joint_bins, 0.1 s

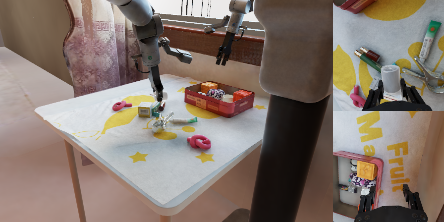R joints 73 60 -86 -78 107 68 -9, 468 -310 142, 10 26 -96, 20 -95 -23, 56. L joints -89 44 119 -102 -24 25 -33, 418 114 92, 19 -30 -94, -90 32 -29, 32. Camera -225 623 384, 70 -60 -40, -65 -76 0

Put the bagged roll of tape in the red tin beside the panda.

128 128 128 128 128 128 128 199 134 120 120 131 125 138 128 77
